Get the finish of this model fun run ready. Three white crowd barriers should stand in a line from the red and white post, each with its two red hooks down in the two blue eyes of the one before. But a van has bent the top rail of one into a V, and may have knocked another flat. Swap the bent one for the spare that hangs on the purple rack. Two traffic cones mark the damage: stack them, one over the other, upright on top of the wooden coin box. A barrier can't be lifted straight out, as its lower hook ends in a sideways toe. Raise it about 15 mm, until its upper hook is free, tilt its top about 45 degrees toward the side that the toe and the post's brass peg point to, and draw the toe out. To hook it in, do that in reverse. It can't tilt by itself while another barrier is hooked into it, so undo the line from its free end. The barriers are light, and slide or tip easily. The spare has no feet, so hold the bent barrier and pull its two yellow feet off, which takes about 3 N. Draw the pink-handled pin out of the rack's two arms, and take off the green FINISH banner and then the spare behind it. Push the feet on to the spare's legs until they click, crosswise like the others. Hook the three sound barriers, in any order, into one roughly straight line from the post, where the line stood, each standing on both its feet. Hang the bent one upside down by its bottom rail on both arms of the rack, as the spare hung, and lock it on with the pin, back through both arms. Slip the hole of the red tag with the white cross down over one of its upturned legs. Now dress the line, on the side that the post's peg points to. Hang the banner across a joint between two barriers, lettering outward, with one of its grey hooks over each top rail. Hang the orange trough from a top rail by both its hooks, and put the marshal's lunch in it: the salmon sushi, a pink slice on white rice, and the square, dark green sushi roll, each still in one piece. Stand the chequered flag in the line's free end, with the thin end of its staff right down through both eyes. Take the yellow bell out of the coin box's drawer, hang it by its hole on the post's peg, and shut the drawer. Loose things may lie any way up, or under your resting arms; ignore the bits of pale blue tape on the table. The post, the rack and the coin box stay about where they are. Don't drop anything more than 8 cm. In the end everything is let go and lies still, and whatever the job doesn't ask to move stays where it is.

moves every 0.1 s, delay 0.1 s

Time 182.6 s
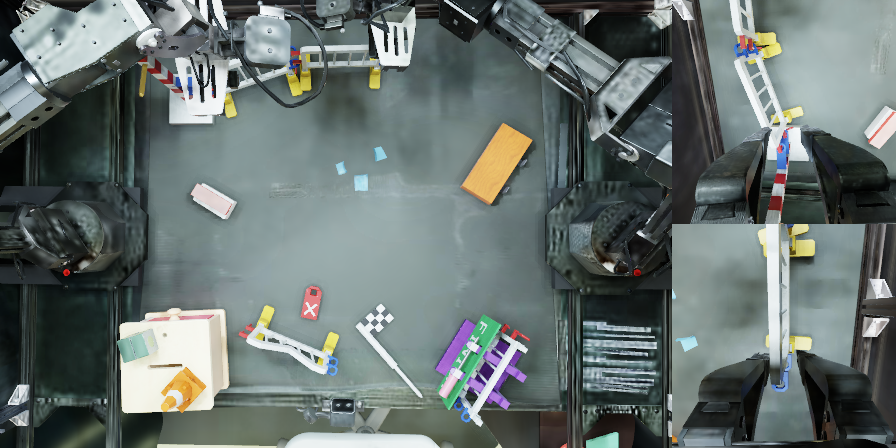C589 R510688325479598498505499400021 L464654309520597517503517402021

hold
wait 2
L494509503504498505500
L489517507509496510500
L486519509514495513500
L485518511516496513500
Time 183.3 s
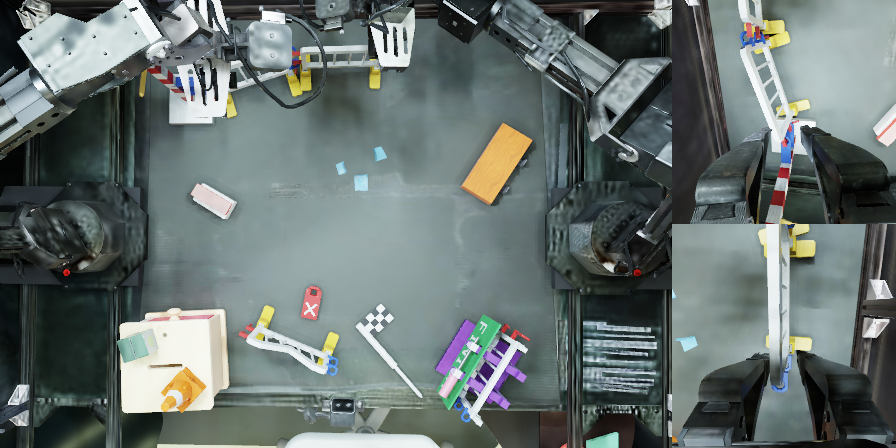C589 R510688325479598498505499400021 L462657310513596524505524403021

L486514513518498512500
L488510514520499511500
L492507511521500510500
L494504511521502508500
L498504510521504507500
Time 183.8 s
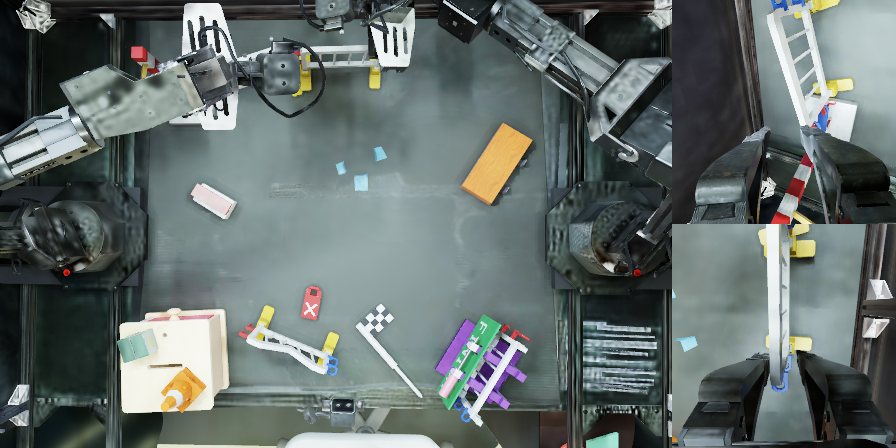C589 R510688325479598498505499400021 L457661315497586551502551414021

L499505510522505506500
L503507507521507505500
L504509505521509505500
L507513503520511504500
L510516501519512503500
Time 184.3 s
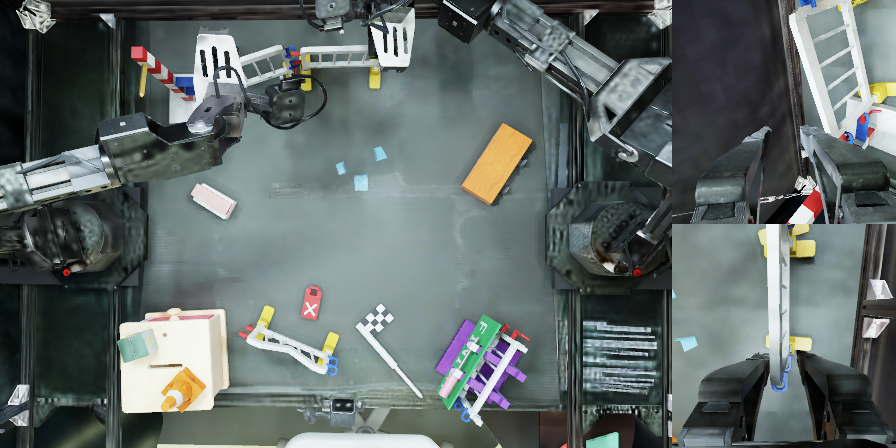C589 R510688325479598498505499400021 L459663317497566575490575434021

L513519496517515503500
L516520492515517503500
L516522486512519503500
L515520485509518502500
L511517487507514502500
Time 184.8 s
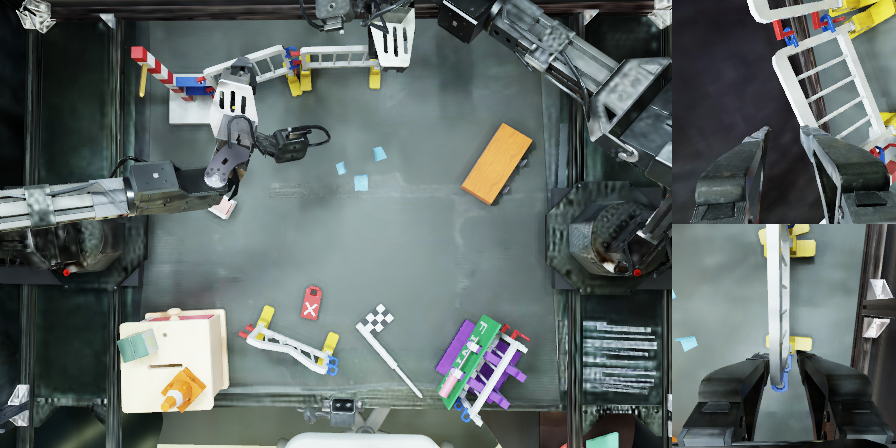C589 R510688325479598498505499400021 L465671313516548586477587456021

L508515489505511502500
L505513490503509501500
L504511491502508501500
L502510493502506502500
L502509493502505502500
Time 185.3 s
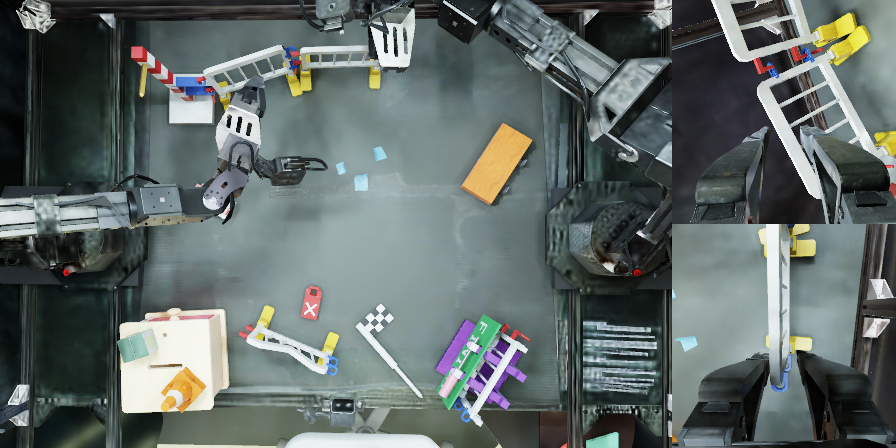C589 R510688325479598498505499400021 L469675308529544585470589465021

L502509493502505501500
L501509494501504501500
L499506497
L498504499
L499502500
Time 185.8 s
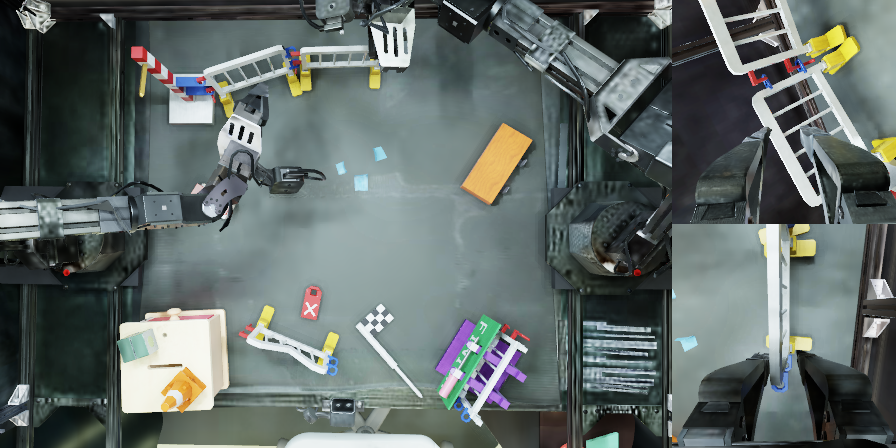C589 R510688325479598498505499400021 L470677306533543584468589467021

L498500501501500499500
L498499501
L498500501
L497500501
L497500501
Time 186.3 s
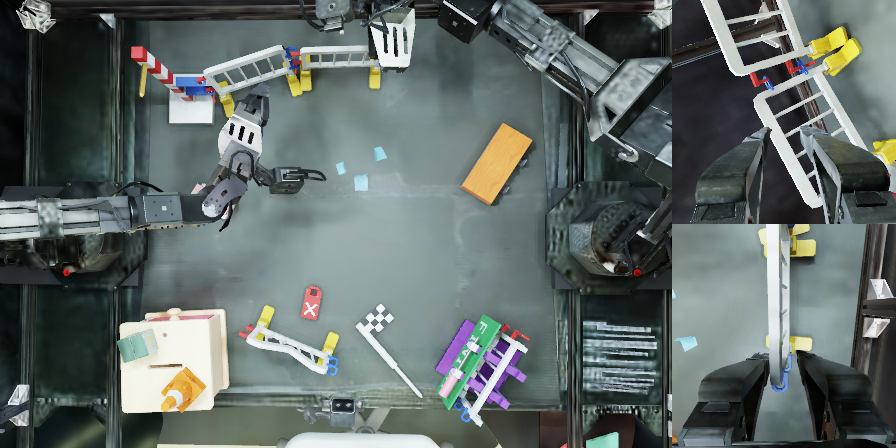C589 R510688325479598498505499400021 L470677306534542584468589468021

L497501501
L497500501
L497500501
L497500501
L497500501
L497500501
L497500501
L497500501
L497501501
L497500501
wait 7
R500499496502500502500
R501497494505499503500
